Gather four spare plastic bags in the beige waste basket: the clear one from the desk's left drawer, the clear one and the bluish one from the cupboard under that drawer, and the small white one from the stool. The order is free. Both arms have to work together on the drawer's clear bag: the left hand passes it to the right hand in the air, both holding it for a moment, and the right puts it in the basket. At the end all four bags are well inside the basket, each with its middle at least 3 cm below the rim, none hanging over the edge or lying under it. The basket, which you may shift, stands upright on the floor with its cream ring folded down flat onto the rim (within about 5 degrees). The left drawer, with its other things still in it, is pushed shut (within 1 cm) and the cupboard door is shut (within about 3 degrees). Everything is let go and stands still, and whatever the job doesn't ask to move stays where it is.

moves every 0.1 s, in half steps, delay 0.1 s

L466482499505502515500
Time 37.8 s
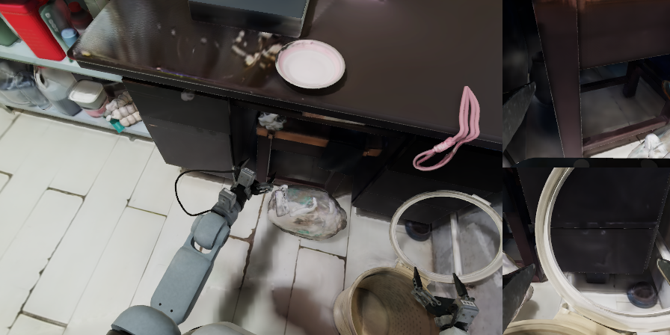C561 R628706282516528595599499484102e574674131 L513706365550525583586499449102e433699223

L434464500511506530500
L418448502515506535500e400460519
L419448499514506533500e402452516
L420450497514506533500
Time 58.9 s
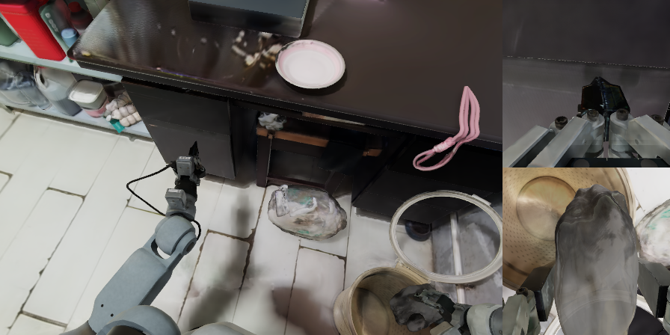C561 R606699257482596520438473573060e634604155 L461684371504511599600499497000e405683223

L584582485482478498500
L583586488480478497500
L580588486480478499500
L578586487480478499500
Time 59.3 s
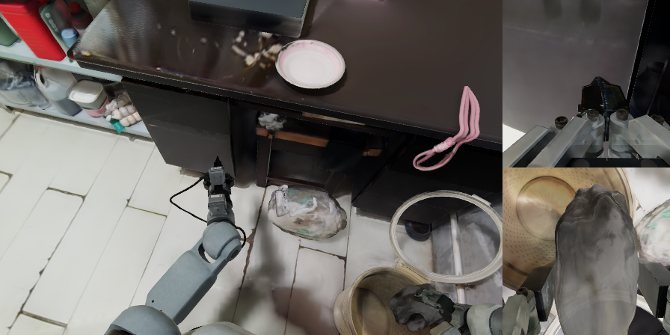C561 R606699257482596520438473573060e634604155 L476700367486524596599498515000e426697228

L578592487478478499500
L549554495487488500500e554516534
Re498490501 L520520501e501502527
Re498490501 L497498503
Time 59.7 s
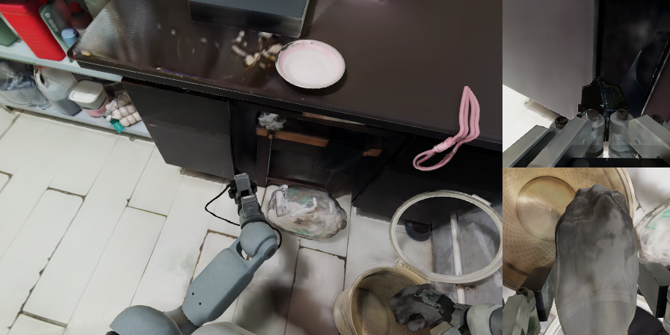C561 R606699257481596520438472573060e634604155 L488713365476535590596499526000e445703232

hold
hold
hold
hold
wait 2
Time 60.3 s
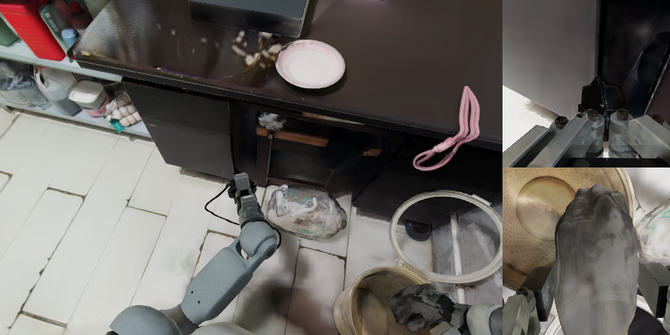C561 R606699256481596520438472573060e634603156 L488713365475535590596500526000e444703233

hold
R497542503 L500500517
R493584505 L498500535
R485606499 L496500544503498501500e487498558
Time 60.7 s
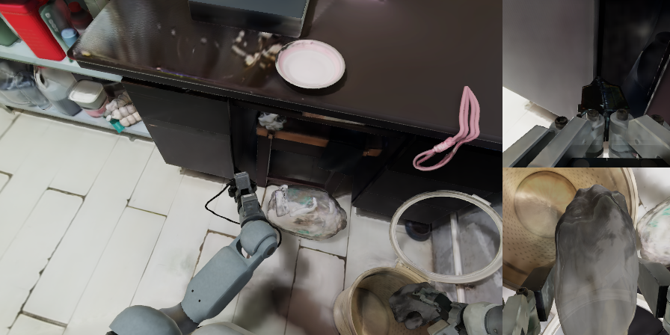C561 R606704258483596521437472573060e635606157 L488713367475535590597500526000e444703235

R485604501 L496500544e482494562
R485604501 L501500544
R487606500 L502500542
R487606500 L496502537
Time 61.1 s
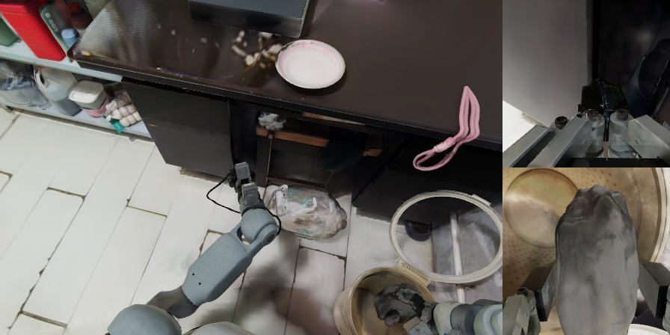C561 R604727259482596521437472573060e638621163 L488714376475534591596500527000e442703246

R487606500 L493500534e489492540
R489604500 L485500524e476490534
R492606501 L482496515
R492606501 L479500507
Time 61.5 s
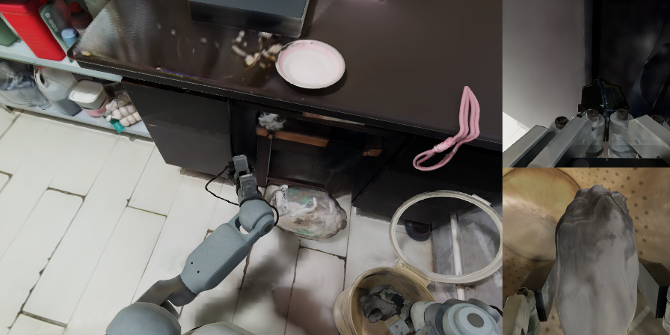C561 R602745260482596521437472573060e638635166 L486714381474534591596500527000e440702251

R490606501e476586509 L477500506
R491598499e472580506 L484500503
R493590498 L487498500
R499572498 L485498495e489496504
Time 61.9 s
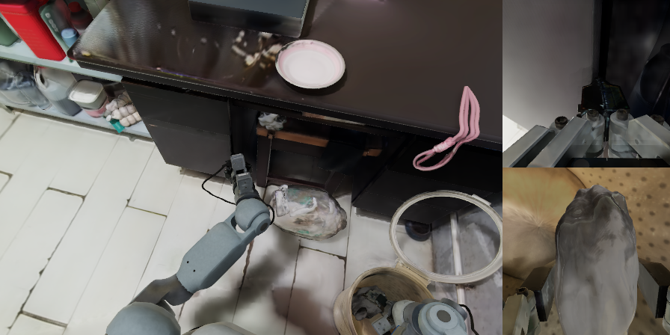C561 R600765262482596521438472573060e634650169 L485714382476534591597500526000e438701251

R501560496 L483498487500494500500e487496498
R502554495 L481498477501492502500
R501554496 L479498471501492502500
R500534494 L475498466501492502500
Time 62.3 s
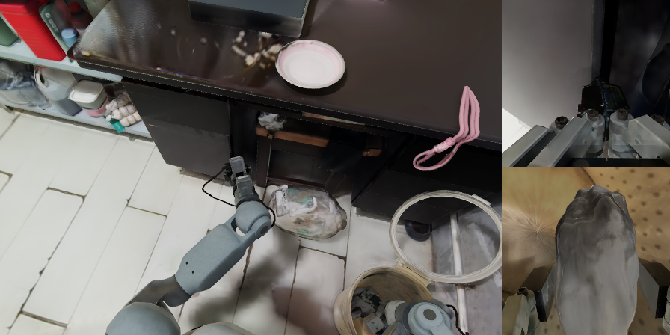C561 R600777262482596521438472573060e631658171 L484714379474534590596499528000e437701250

R501512496 L474498463501492502500
R501502497500500500528 L473498459501490502500
R500502500500500500528 L471498459500490500500
R502502499500500500524 L476498475500494500500
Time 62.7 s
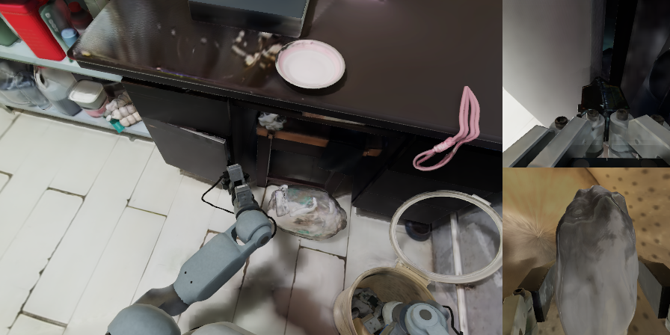C561 R599780261481596521438472573071e630659171 L481714371470534589595500532000e436701245

R502502499500500500508 L481498488e503502478
R500470500 L503498490e519506483
R500438500 L521498486
R499418504 L529500509
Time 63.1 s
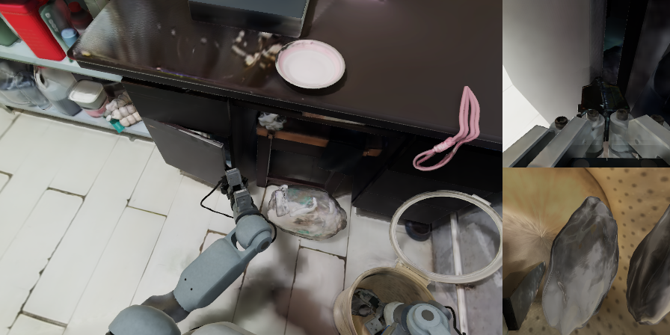C561 R600777260481596520438473574087e631657171 L480714368468534588594500534000e438702242

R497416503 L530502532
R502406499 L515500548
R506396494 L507500550
R509388490 L487500541
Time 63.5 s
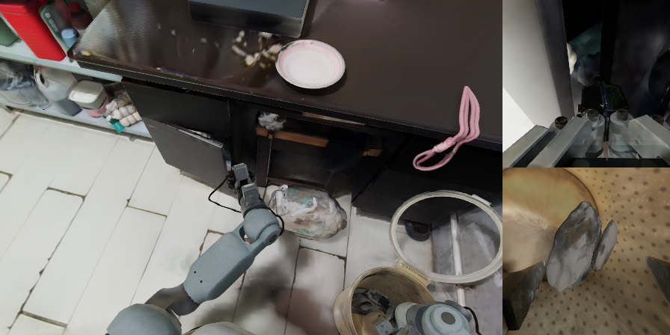C561 R601757259481596520439473574087e636642167 L485714375468534589594500534000e442703247

R510384488 L476500528
R512384487 L466502495
R512386487 L466502465
R509386488 L460502440498498501500
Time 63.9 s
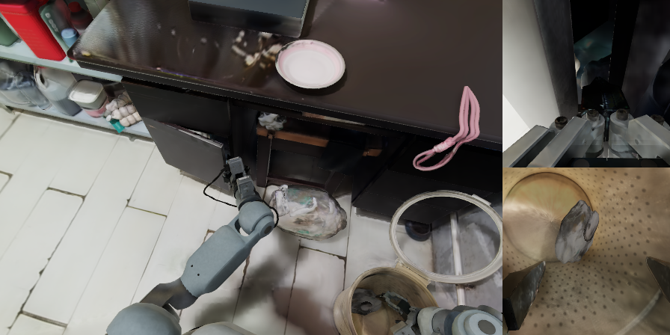C561 R603734255481596520439473574087e638621162 L480714376468534589594500534000e439702246

R506384494503500501500 L450500431497496499500
R489392523506506511500 L441498423499494498500
R473404550509512520500e493460498 L437496418500494500500
R462426571511516526500e505512507 L433496420498496501500
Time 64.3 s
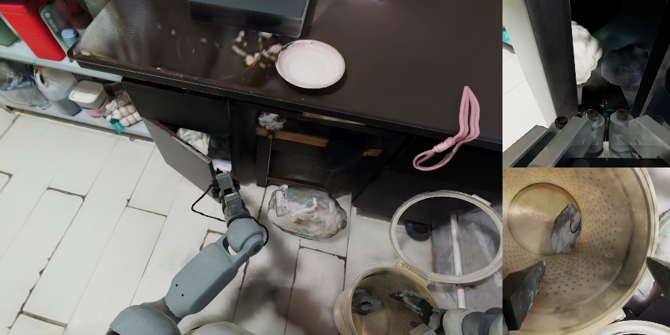C561 R602714257476594523443467576087e636608160 L471714363466535587593500537000e431700235

R459446581510518528500 L434496422497496499500e458470405
R450454586509520531506 L429496426e455462399
R452452591511520530506 L423500428497500499500
R451450590511520530506 L415498435498504501500
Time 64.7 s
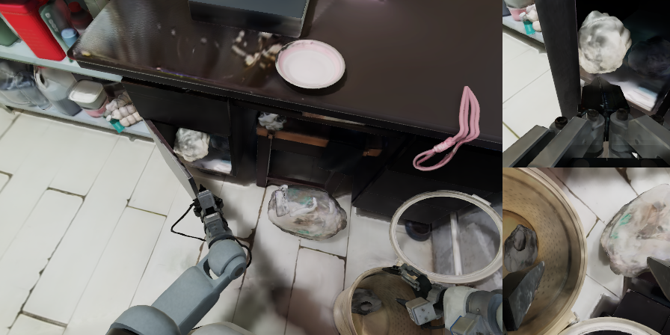C561 R591703272460586532463452580090e638618162 L457714348464536586592500538000e421692218

R452452587511520530500 L413496440497506499500
R451450588511520532500 L408496446498506501500e423402421
R451452588511520532500 L404496451498508501500e431390425
R450454586511520530500e484596540 L400498459496508501500
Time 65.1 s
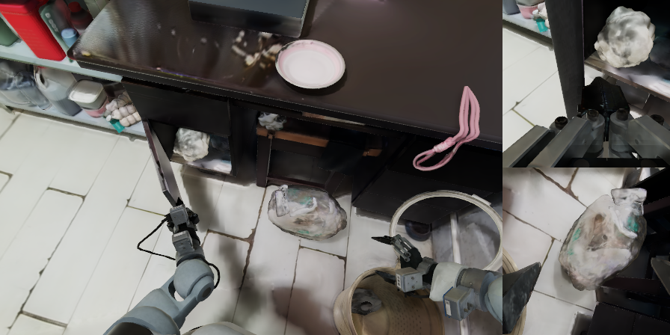C561 R580693292447571547490440579094e637640169 L438714336470538588594499533000e403672202

R447456585511520530500e479596543 L397494467497508503500
R445460583510520533505 L396494476499508503500
R445464583510522533505 L393496481499508503500
R442468582509522531505 L393500487497508503500
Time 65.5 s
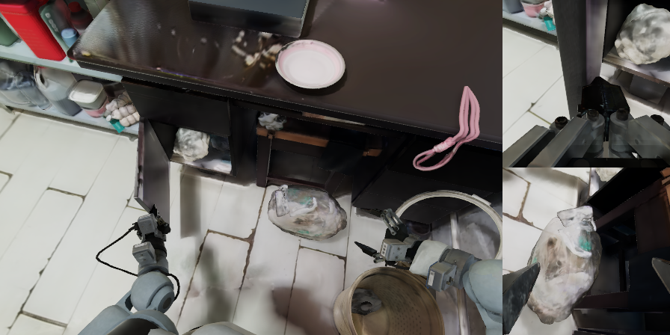C561 R570685308441556559513435575097e634656177 L421714331476539589596498527000e394652194

R439474579507520531500 L397500492498508505500
R439478579507520531500 L415498499498506505500e497452480
R441482578506520530500 L428500500e501472485
R438484577506522530500 L440498504498502501500
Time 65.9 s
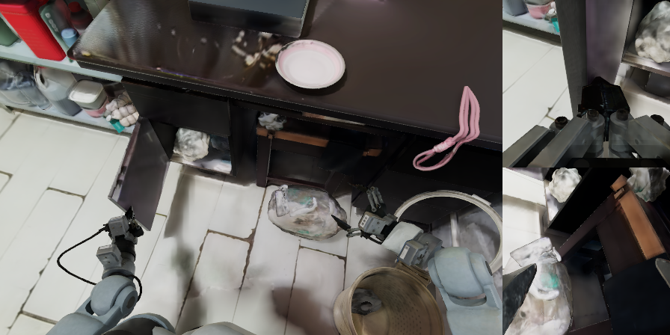C561 R558680325441539571539437567100e626671187 L404714331480540590598500522000e391639190

R436486578506522530500 L444500505
R434490577504520530500 L508506499501500502521
R434494577505522532500e408574552 L570514494501500502521
R436492578505522532500e399570551 L612518515503500497535
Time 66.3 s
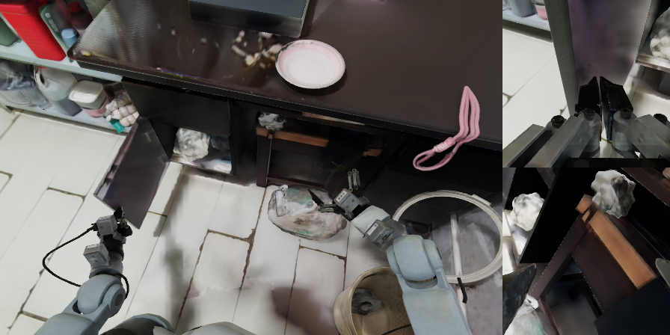C561 R544675344449521583565446554100e609687199 L402715330480540589598502522016e391641191

R433496575503520531500 L606518536506496498522e518602534
R436494578504522530500 L599518558508496499526e528626549
R435496579504522530500 L589520570508492499516
R434498577504522530500 L580522575509490501522
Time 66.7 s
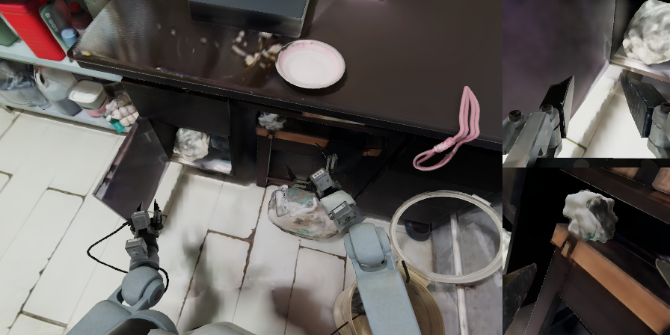C561 R533673358458508591581459541100e591697209 L419719338476536590597502525045e395658198

R436498578504522530500 L583522577511492500515
R459504545500512519500e474498539 L580524575510492499523
R483510512e533486522 L578526576508490499516
R503502503 L578524576509490501522
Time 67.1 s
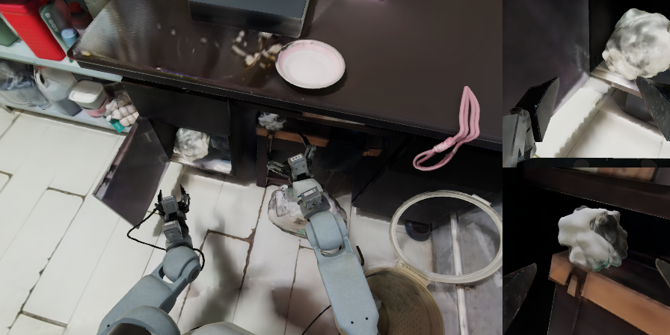C561 R524673370469500595592473530100e577700217 L435723355468529590594501534074e409683214

L580524575509492501515
Re531488508 L577528574507492502522e598568573
Re538486512 L576526575508490504516e600558577
L545518543504494501510
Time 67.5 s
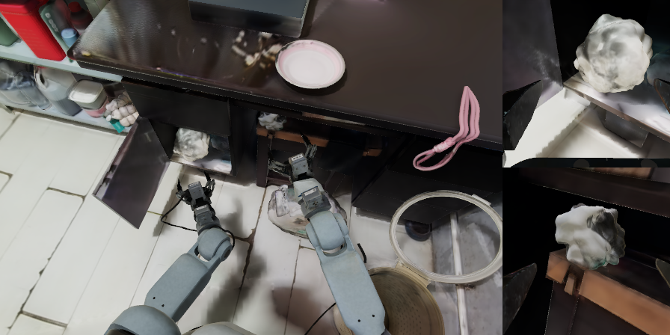C561 R524673370469500595591472530100e582699219 L450728370461522589592500540099e424696227

L516508515
L498504501
hold
hold
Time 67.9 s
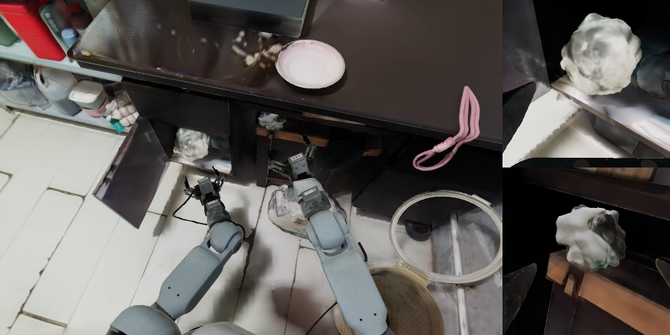C561 R523672370469500595591473530100e583698219 L453729372461522589591500540101e430699232

hold
hold
hold
hold
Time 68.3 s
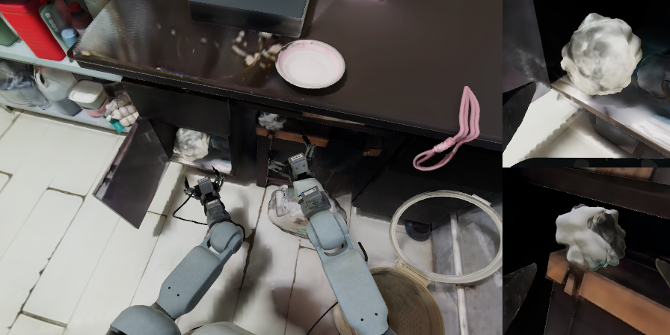C561 R524673370469500595591473530100e584697220 L453729372461522589591500540101e430699233

R494500530 L489500536498494501500
R485500560502498499500 L480498569498488501500
R483498566e503474567 L475490590499486498500
R485504559e511470562 L477494589497486499500
R484502550 L474494588497486499500
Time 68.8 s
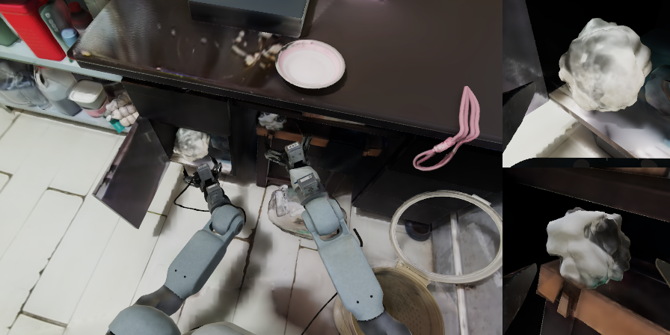C561 R521672380468499595591473531100e583695229 L449729385454524586588500547101e435701244

R485502546 L476496587499486498500e532492595
R486502543 L473496586499486498500e530486596
R486504543e510470547 L476496587498486501500
R490502525e525470536 L473500573498490501500
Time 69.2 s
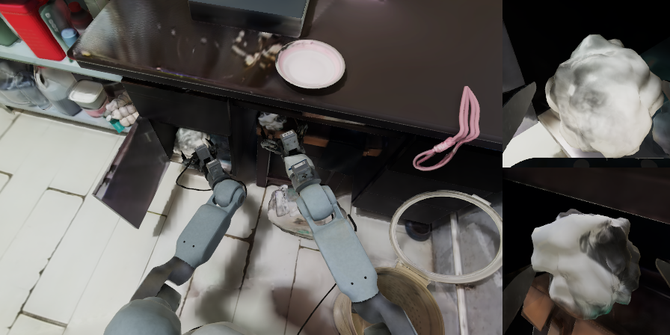C561 R518672391468499595591474531100e582690238 L443728405446525580583500556101e443699262

R496500508 L471506561
R500502500499500498460 L471518544
R500502500500500500460 L470520534
R500500500500500500460e525482510 L483524519
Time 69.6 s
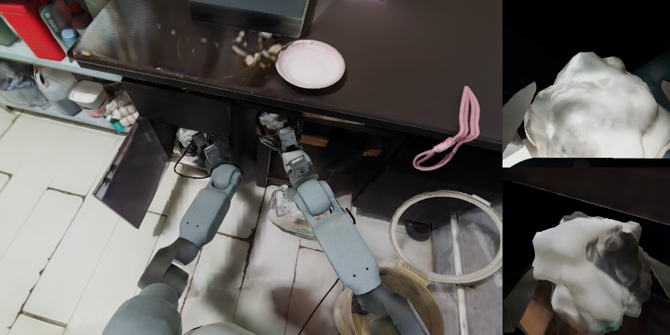C561 R517672392468500595591472531086e585687242 L439730414444526579582500558101e446697271

R500502500500500500460e531478515 L492526507
R497500499499500498460 L500518500
R497502499498500501460 L504508499
R499496485 L504504499498500501481
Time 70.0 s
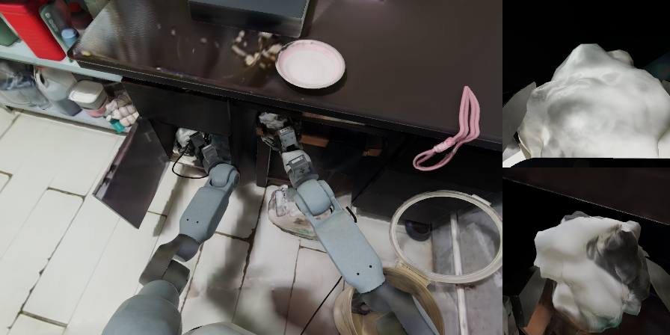C561 R517672392468500595591472531080e588685243 L437733416444526579581500558101e447696273

R499492473 L504502499498500501481
R497494450499498498490 L504504499500500500485e492496507
R497498431498496494490e552496467 L503508497498500501492e489496506
R503500412494494489490e570488458 L505510496498512501494
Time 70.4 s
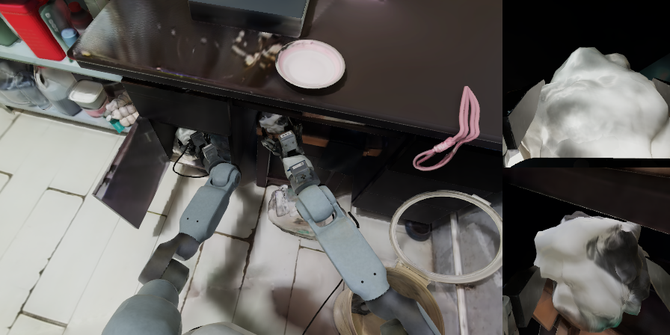C561 R518671385468501595590471531080e592686239 L437732416443525579581500558089e445696273

R503498401490490484490 L509510495497526499495
R509498395490490483490 L506512487498530501495
R513498393490490483490 L505510485498530501505
R527494397488490485490 L505512485496530501500
